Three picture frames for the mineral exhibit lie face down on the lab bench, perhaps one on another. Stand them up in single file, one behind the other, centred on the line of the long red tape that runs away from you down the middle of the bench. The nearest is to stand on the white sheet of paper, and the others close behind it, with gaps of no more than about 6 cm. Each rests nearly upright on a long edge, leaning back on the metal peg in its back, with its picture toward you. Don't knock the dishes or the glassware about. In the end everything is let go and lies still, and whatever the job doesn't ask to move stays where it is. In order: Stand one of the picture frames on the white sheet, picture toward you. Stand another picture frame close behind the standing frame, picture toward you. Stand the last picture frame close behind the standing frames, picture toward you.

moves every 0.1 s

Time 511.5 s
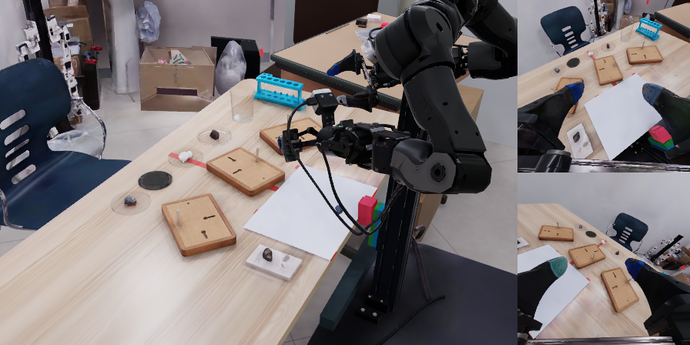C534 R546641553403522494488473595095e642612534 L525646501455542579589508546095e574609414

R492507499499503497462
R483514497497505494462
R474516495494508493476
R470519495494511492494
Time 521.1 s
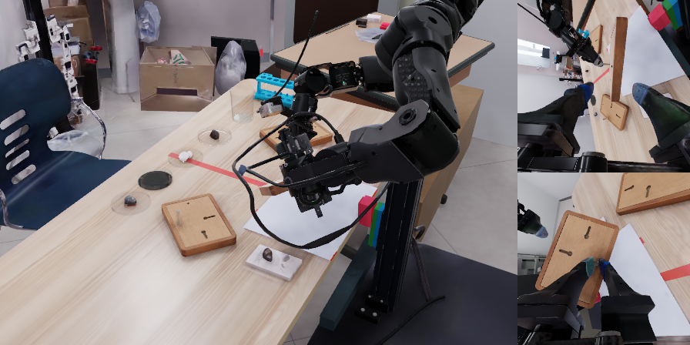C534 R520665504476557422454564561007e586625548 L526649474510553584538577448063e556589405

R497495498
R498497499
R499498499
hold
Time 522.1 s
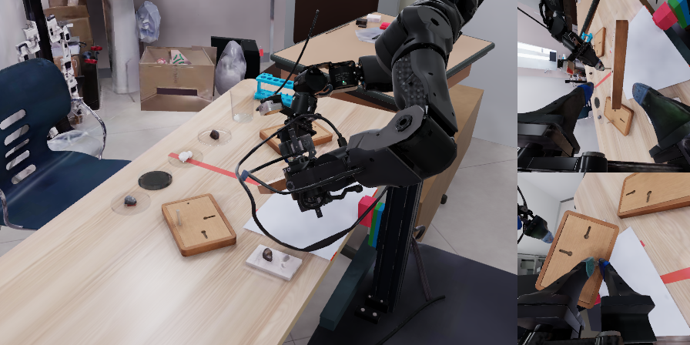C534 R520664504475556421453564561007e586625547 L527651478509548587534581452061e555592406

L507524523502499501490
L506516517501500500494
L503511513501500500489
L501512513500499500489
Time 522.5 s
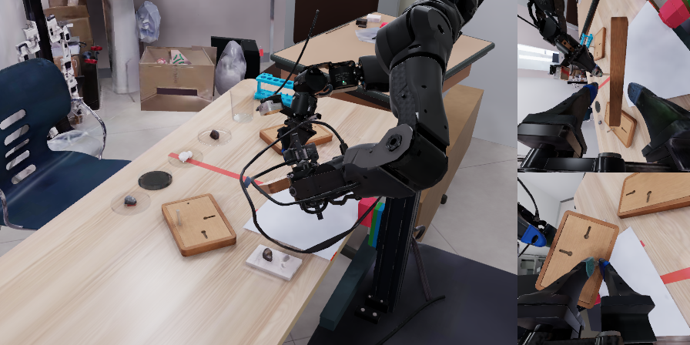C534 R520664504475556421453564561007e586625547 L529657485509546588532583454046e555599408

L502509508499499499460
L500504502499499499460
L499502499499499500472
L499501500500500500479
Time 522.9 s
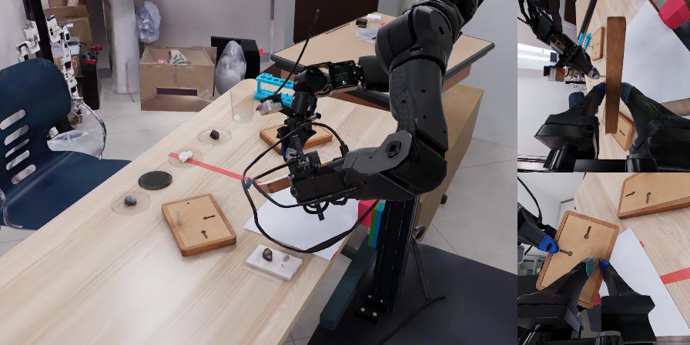C534 R520664504475556421453564561007e586625547 L529659486509547588533582452022e555601409

L499501499500499500479
L500501499500499500479
R501501500500500499516
R500501500500500499516
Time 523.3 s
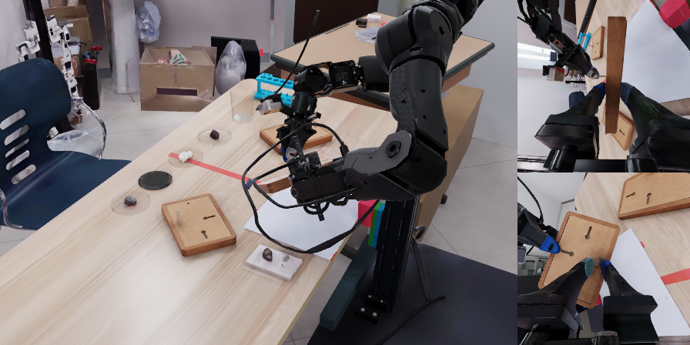C534 R519663504475555421453565560015e586625547 L529659486508548587533582452022e555601409

R501502501501500500512
R501503503 L502499501
R501503503 L501499501
R501503502 L501499501
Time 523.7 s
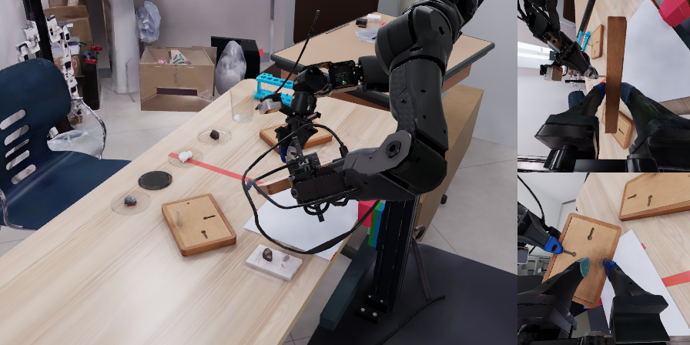C534 R519663503474555420452564560022e586625547 L529659486508548587533581452022e555601409

R501502501
R500494508501500499534
R500486514500500499534
R497477522500501501521 L501502506498499498490
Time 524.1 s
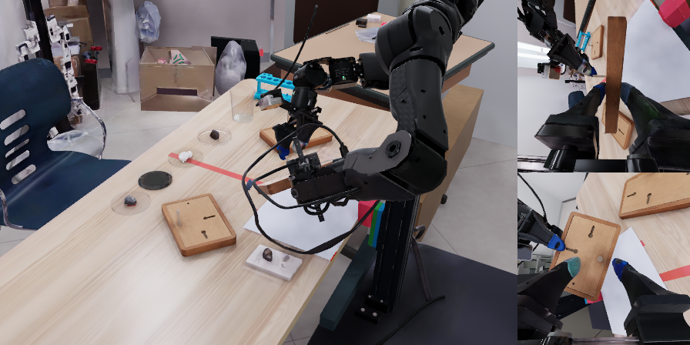C534 R520660506476555420453565560054e587625549 L529660486508549587534581452022e555602409

R497473526 L501506512495498495490
R497478522 L501504514496498497490
R499492526505505502500 L502503515494497496490
R502502532508508502500 L505505517490495493490
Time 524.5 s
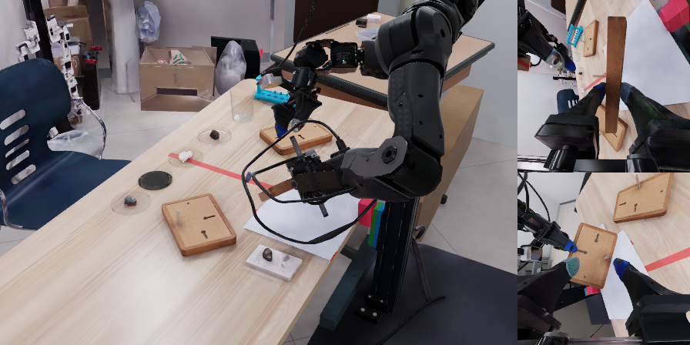C534 R519654517471558424454561564056e588622555 L530663490508557582543572445022e554605411

R503504529506507501500 L505501516493496495490
R505506528506507501500 L506499516494497495490
R505508532507509502500 L507501514490495493490
R505508527506508501500 L506499512493496495490
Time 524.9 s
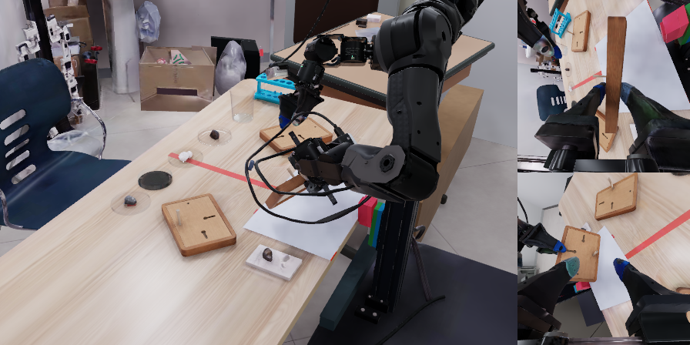C534 R521657529462564434460554575056e595621558 L532664495508567574553560440022e555610414

R505508526506507501500 L506497512493497495490e493507506
R505507531508509501500 L506500511490495493490e491509509
R505507528507508501500 L506499510492497496490
R504507527506507501500 L507498510492497496490
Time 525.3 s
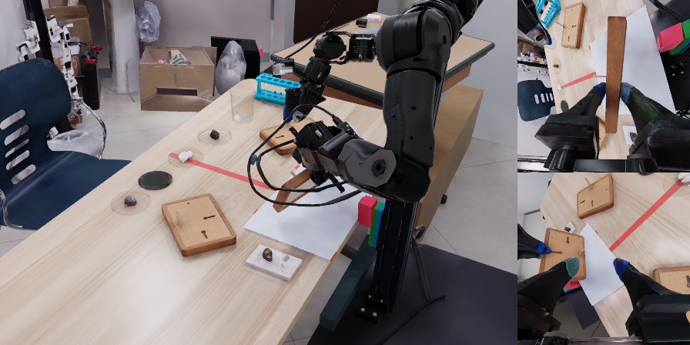C534 R522659540454570445468545583056e600619561 L535665499510575566563547438022e552612417

R505508531507508501500 L508498510490495493490
R505507528506507501500 L506499505492499496490
R506508527507507500500 L504500504491499497490
R506509532508509500500 L507500505488496495490
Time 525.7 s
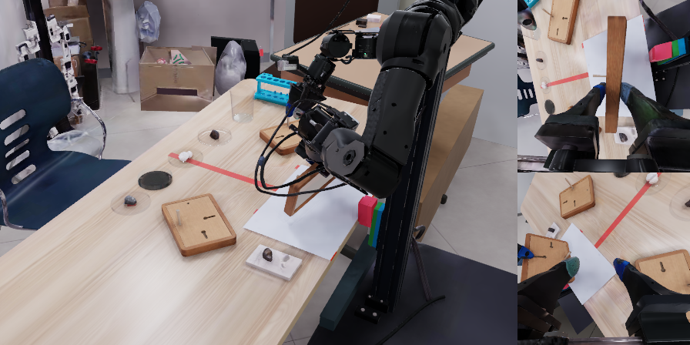C534 R524662552448574457476536590056e603618562 L538665501513582556572531437022e543612420

R506508528506508500500 L505498506491498497490
R505508529506508500500 L505498507492498496490
R506509533508509500500 L508499507490496494490
R506508530507508500500 L506499507493498496490
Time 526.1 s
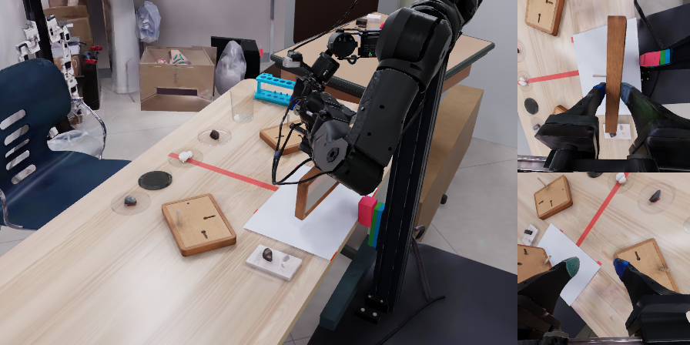C534 R525664564443577470485526595056e606617563 L541665503518588545577516439022e538615426

R506508529506508500500 L506499507493498496490e485503516
R506509534507509500500e504493506 L506501505489496495490e481502520
R506509530506508499500e504493506 L504500504491498497490
R507510530507507498500 L505500505492498496490
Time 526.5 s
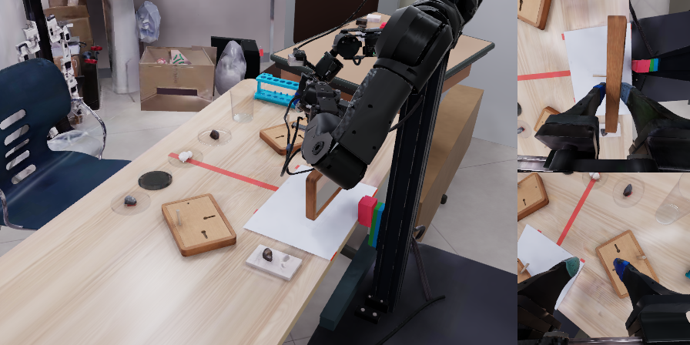C534 R527668575441579483495517598056e608615565 L544665505523591534582501442022e533616433

R504507534508509500500 L507501504489496494490
R504506530507508500500 L506501505491497496490e485498519
R504506526506507500500 L505501505493498497490e483495516
R502505525505507500500 L504503503493498497490
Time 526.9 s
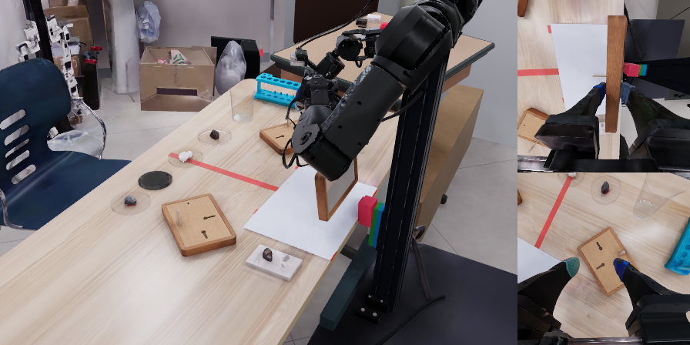C534 R529670586440580496505508600056e608615565 L548665506529593524585487448022e528617439

R502505523504506499500 L504503503494498497490
R501503519504505500500 L504502503495499498490
R500503514503504501500 L502502502496500499490e491496510
R500502507 L501501502e491494506
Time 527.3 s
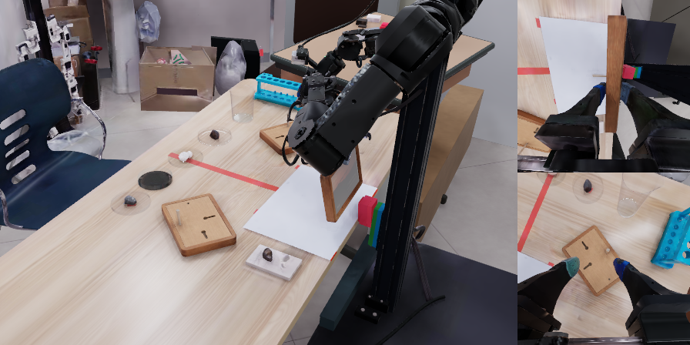C534 R530672593440580504510503599056e607614565 L550666507532593519585480452022e527617443

R500503506501502500500 L499504501499501500490
R499503507502502500500 L500506501
R499504507 L502507501498500500490
R498504507501502500500 L504506502
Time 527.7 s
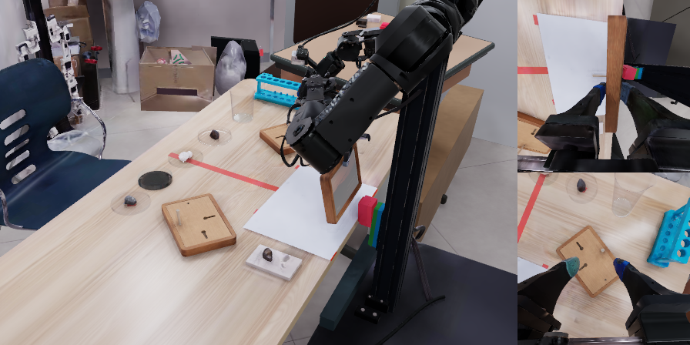C534 R530673596440580507513501599056e606615565 L550668507532593518586479454022e526617444

R499505506501502500500 L504507501499501500490
R499504505 L503507500
R499503502 L501504500
hold
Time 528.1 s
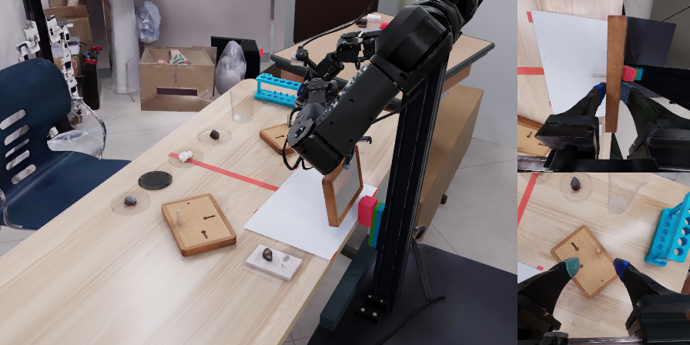C534 R530674597440580509515500599056e605615565 L551670507533593517586478454022e527618445

hold
hold
hold
L501502503500501500490
L502504505
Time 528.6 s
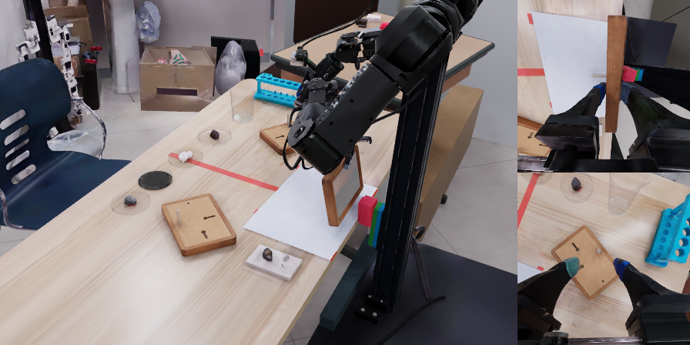C534 R530674597440580508514500599056e604615565 L551670508533593517586478454022e527618446

L502504505
L502504505
L502505503
L501506501
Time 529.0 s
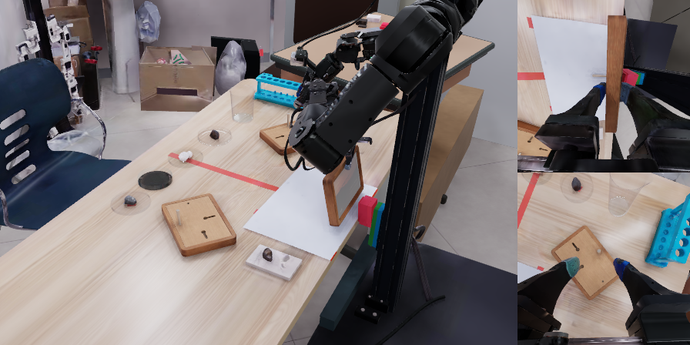C534 R530674597440580508514500599056e604615565 L552672510533593517586478454022e528619447

L500507499
L500507500
L501506500
L501506500
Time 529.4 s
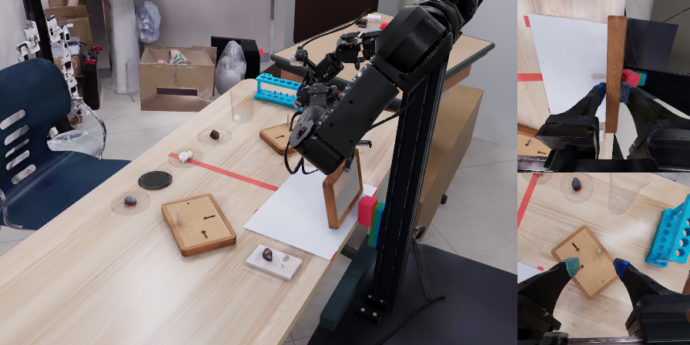C534 R530674597440580508514500599056e604615565 L552673510533593517586478453022e528620448

L500500500
L500500500500500500490
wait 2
R495510501 L499501499500500500514
R490521501 L499501499500500500507
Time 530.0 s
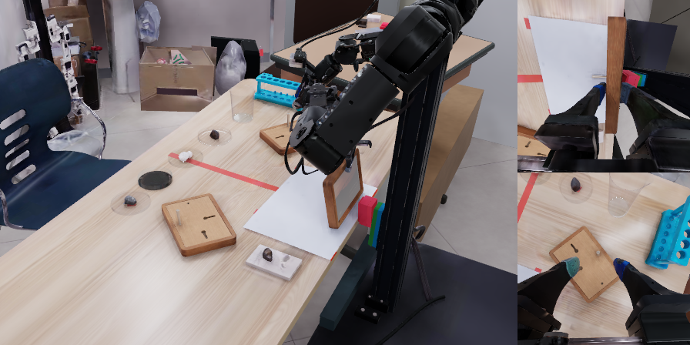C534 R528676597440579509514500599056e601616565 L552673510534592518585478453026e528620448

R488530500500500499494 L496501501500500500513
R489533501500500499494 L494501502499500501507
R495521502 L495501502
R499513502499501499494 L494500503500500500507
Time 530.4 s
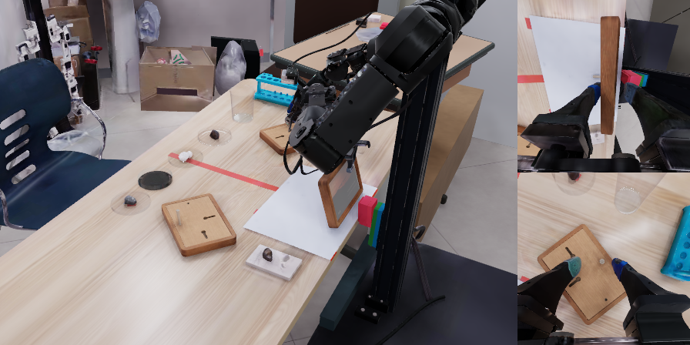C534 R524687597440579508513500599049e590617562 L551674511534593517585477453038e528620448

R498509504500501500494 L492500503500500500506
R499507501500501499460 L492493503500500501505
R501502500500500499460 L494485504
R502500502500500499470 L495482504
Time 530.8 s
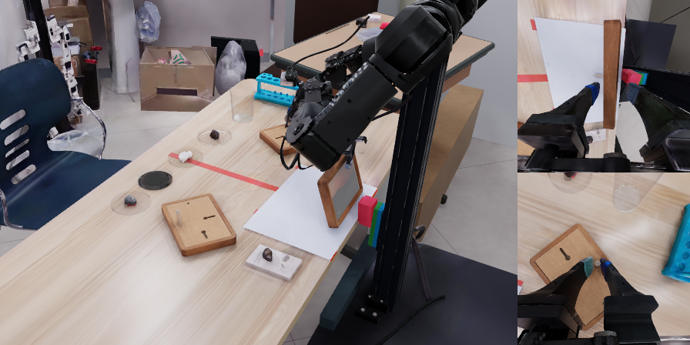C534 R523688597440580508513500599009e587616561 L550671512534592516585477452044e527619449

R501500501500500500490 L495484503
R501500501501500500495 L495487502
R501500502501501500495 L495489501
R500500500500500500495 L495490501
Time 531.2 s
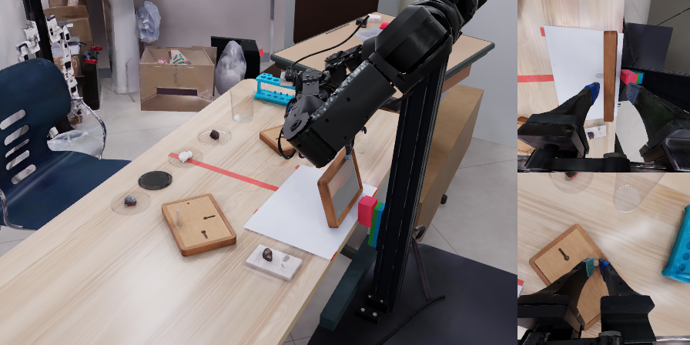C534 R523688597440580508513500599006e587616561 L549666513535592517585477452044e525618450

L496491500
L495492500e491491501
L495492500e490490501
L496494499
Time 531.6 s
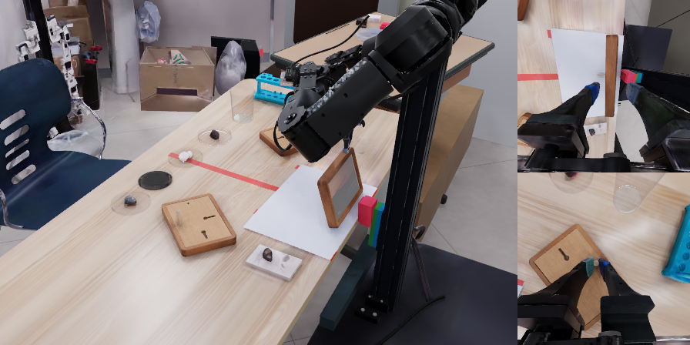C534 R523688597440580508513500599006e587616561 L548663514534592518585478452044e523615451

L499497499
L499499498
L498500498
L498500498
L498501498
L498501497
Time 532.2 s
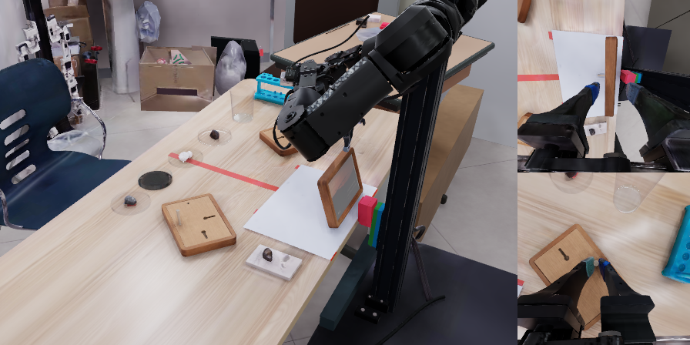C534 R523688597440580508513500599006e587616561 L548662514534592518585478452044e522615451

L498500498
hold
hold
hold
hold
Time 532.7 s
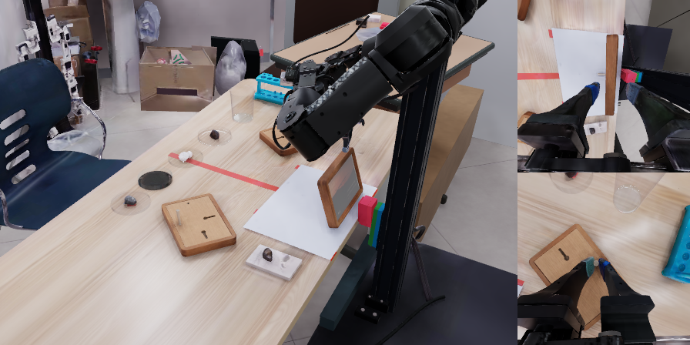C534 R523688597440580508513500599006e588616562 L547662513534592518585478453044e522615450

R499488496 L495496500503500502519
R498477491 L490491500506501505519
R492473479496499499495 L485490500510502508510
R486475469491499498495 L483490501512503509500
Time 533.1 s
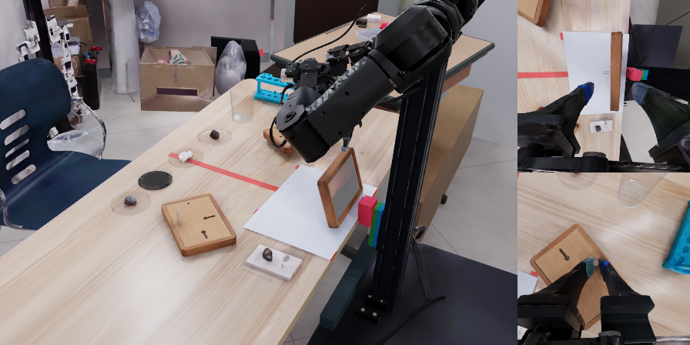C534 R525683592446584505514504599006e594618562 L543660513527593525585489449062e522613446

R485478470491498498495 L484492500510502508500
R488484469489499496495 L485493499511504509500
R489489465487499493495 L483493498512505510500
R487490472490499496495 L488495498509503507500
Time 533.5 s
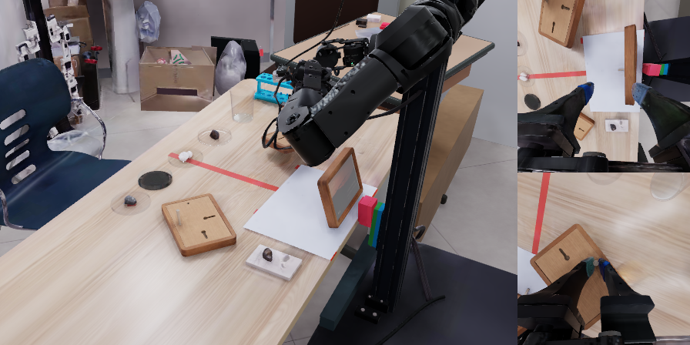C534 R523680579455589490514518597006e593618561 L536657512516591538583508444062e522609438

R484488474490499498495 L488495498509504507500
R487490469487500494495 L486494498511506509500
R488492475490500496495 L488496497507504507500
R488493474490500496495 L490496497507505507500
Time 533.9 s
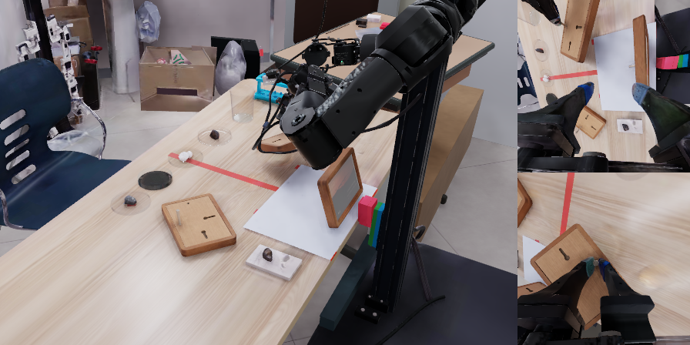C534 R519678568462589477515531594006e587619559 L531655511509587548576524440062e524606432

R490495469488500493495 L487494498510507510500
R490495472490500495495 L489496496507505508500e500486487
R488494471490500495495 L491497496506505507500e499486490
R489495468488500493495 L488497497507507510500
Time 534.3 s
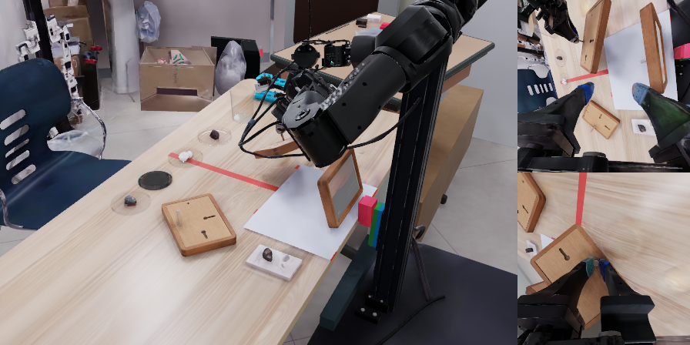C534 R517678557471589464520542588006e581618556 L526653510503582557566541437062e524602427

R489495468489500494495 L489498496506506509500
R490495470490500494495 L493499497505505507500
R491496472491500494495 L494501496504505506500
R491496474492500495495 L494501497504504506500
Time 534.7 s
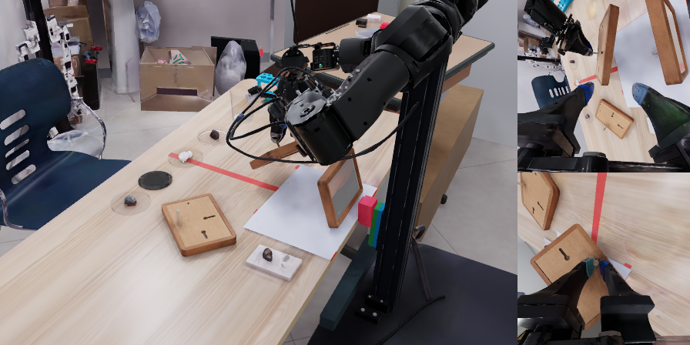C534 R514678545479586453525551582006e574617552 L523652510498577564555554436062e526599424

R492496478493500497495 L494501497503503505500
R494496485495500498495 L496502497502502503500
R495496487496499498495 L496503498501501503500
R495496488496499498495 L497504499501501503500
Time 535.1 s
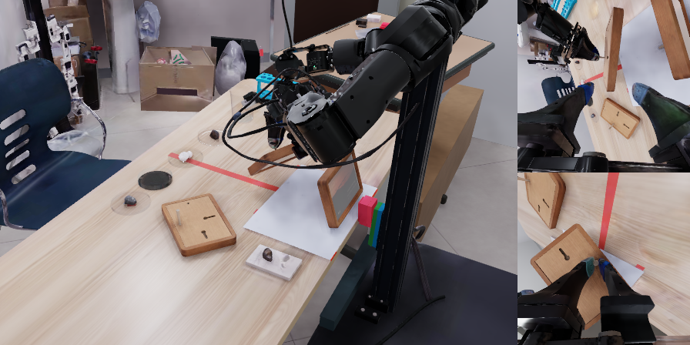C534 R513678540483584448527555579006e570616550 L521652509496575566550559437062e526598423

R495495488496500499495 L497504500
R496495490497500499495 L498504499500501501500
R496496490497499499495 L498503500501502502500
R495496489497499499495 L498503500
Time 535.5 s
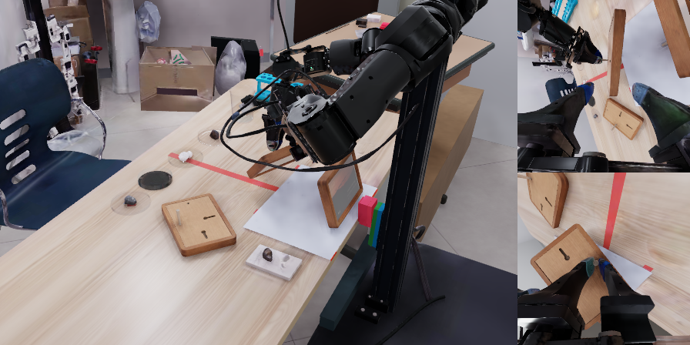C534 R512678537485583446529556578006e568615548 L521653509496574567547561436062e526598423

R495495490497499499495 L497503500500501502500
R495495493 L498503499
R496495496 L500502500e503504499
R497495498
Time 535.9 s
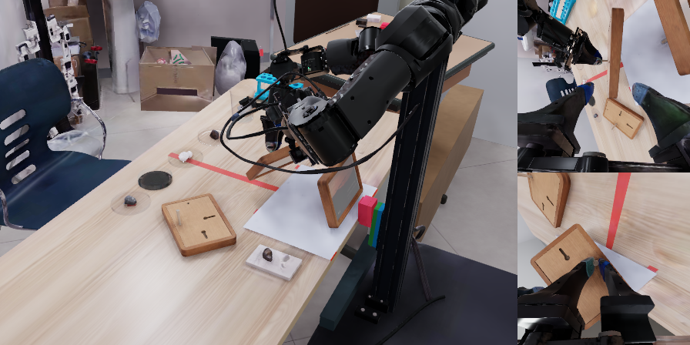C534 R512678535486582444530557577006e567614547 L520654509495574567546561436062e527598422

R497495498
R497496497
R497496498
R497496498
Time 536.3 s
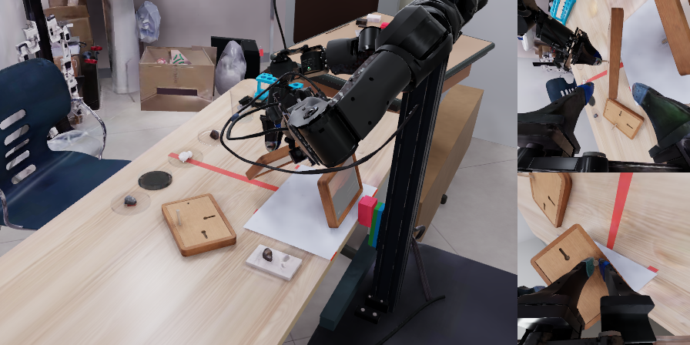C534 R511677535486582444529557577006e566614547 L520654509495574567546561436062e527599422

R498497498
hold
hold
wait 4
L501505504504500500500
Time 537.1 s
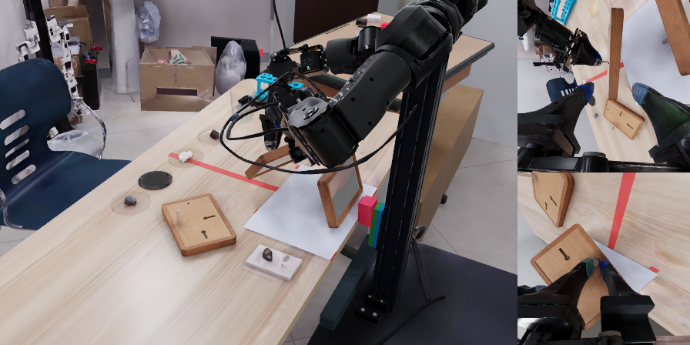C534 R511677535486581444528558577006e566614547 L520654509495573568546562437062e527600423

L502511508508500500500
L503521514506499499490
L505529518502500499490
L504524517500500499485
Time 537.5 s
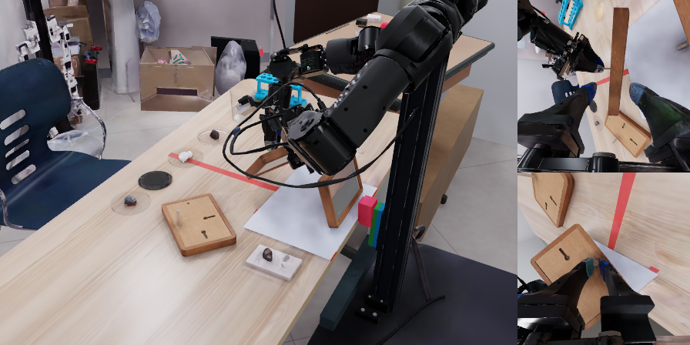C534 R511677535486581444528558577006e566614547 L521661516495568573546567442051e527606427

L501519512499499499489e507521513
L500510506499500500460e507514506
L500503502500499499460
L498500499500499500472
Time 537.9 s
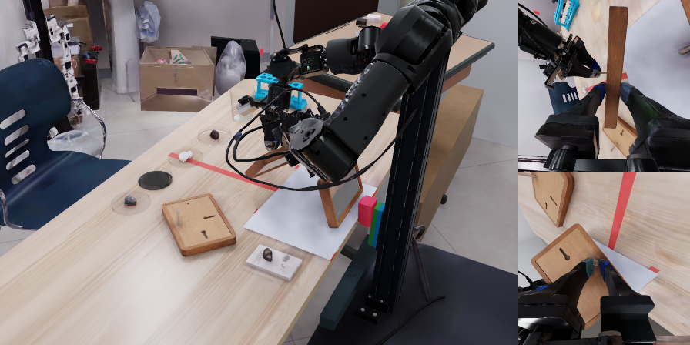C534 R511677535486581444528558577006e566614547 L522665518495568573546566441022e529611430

L498501499500499500479
L499501499500500500479
L499501499500500500479
R500500500500501500517 L498501499
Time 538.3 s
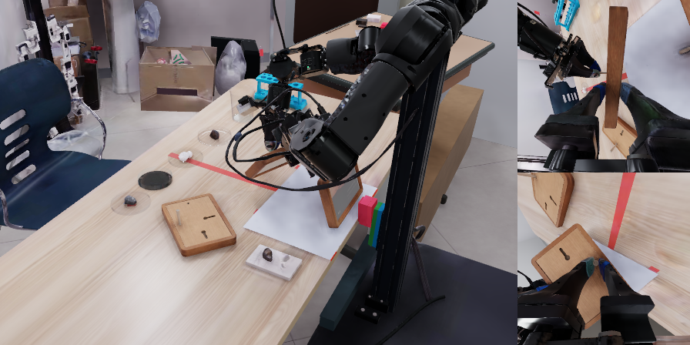C534 R511677534486581444528558576008e566614547 L522665518495568573546566441022e529611430

R500500500500501500517
R501501501500500500512
R502503503 L502496502
R503503502 L501496503
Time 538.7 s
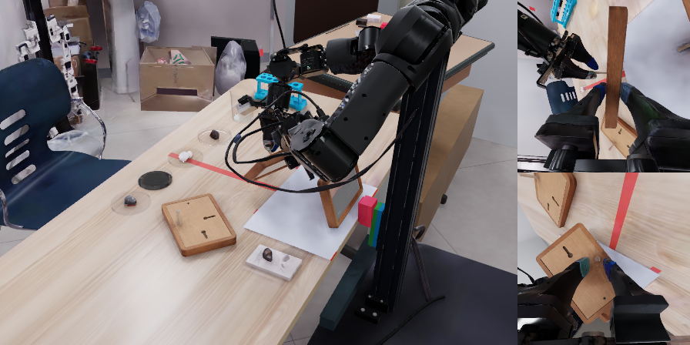C534 R511676534485581443528559576022e566614547 L521666518495569572547565440022e529611430

R501501501 L501496503
L501498501
R498491508500500500534 L500498501
R497481515500500500534
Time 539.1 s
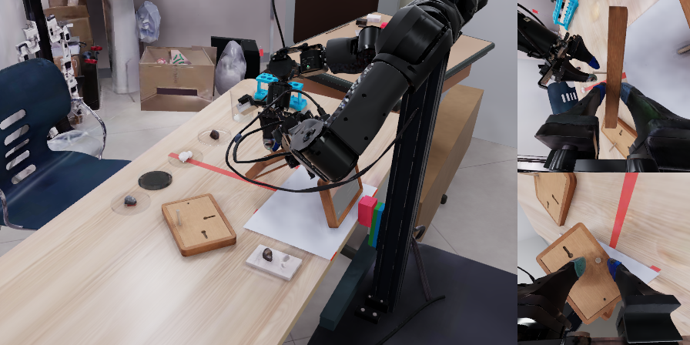C534 R511675535487581443528559576044e566614548 L522666518496568573547566441022e529611430

R494473523502499503520 L504500500497498499490
R493469525503498505500 L509501500495495496490
R495479517502498504500e504491516 L509500501497496496490
R500488512504495508500e513499516 L512498503495496494490
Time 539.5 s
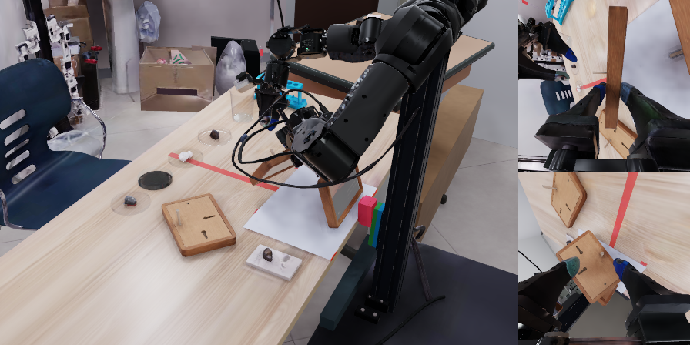C534 R509665543483581444522559578055e568611554 L524666517495574568553560439022e529612431

R508497513509490511500 L513499501489493491490
R511497510509489513500 L514497502488493489490
R512497507508488512500 L513495504489493489490
R512496506508487512500 L507496503489493490490e489501517
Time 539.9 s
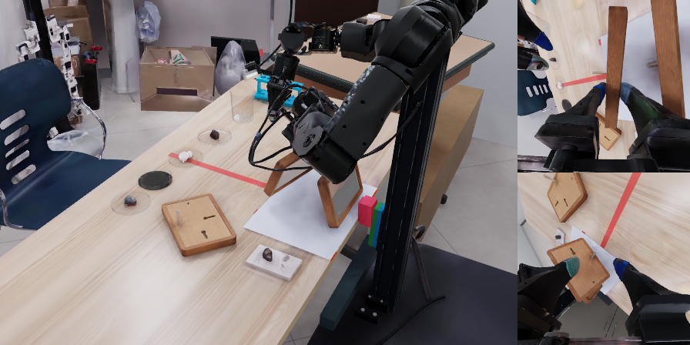C534 R512662547476583451500551586055e577614559 L529666517501585553568538438022e529615436

R512496507509488513500 L506496502489494490490e485496519
R513495506509488512500 L504498500488494491490
R514494505509487511500e524496516 L505500500487494490490
R513493505509487512500e523493517 L506500500487495488490
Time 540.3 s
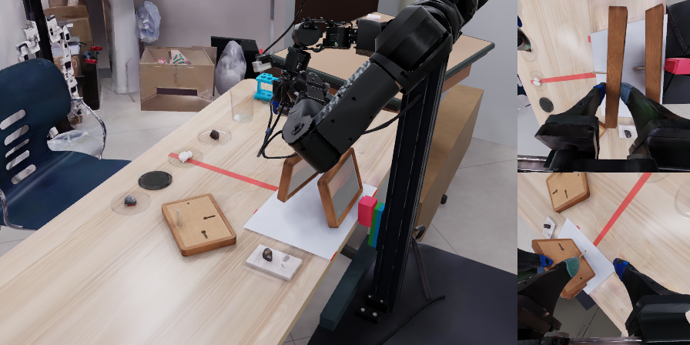C534 R516660550468584457478537590055e586614563 L532665517511592538578515440022e525615443

R515493506509486511500 L503499501488495489490e487494520
R515493504509486510500 L500500500488494490490e487492519
R515492504509487510500 L500502499487494490490
R516491504509487510500 L503505498487494488490
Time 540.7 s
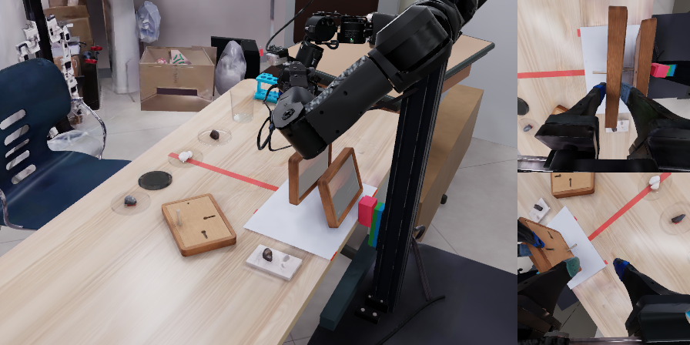C534 R521656553463585462456520588055e595612568 L534664517523594524584492447022e521613450

R515491504509488509500 L503506499488495488490
R510494502506492506500 L501505499492497493490
R508494500505494505500e512489509 L500508499496499497490
R508494501505493505500e512487509 L502510499498500497490e498498504
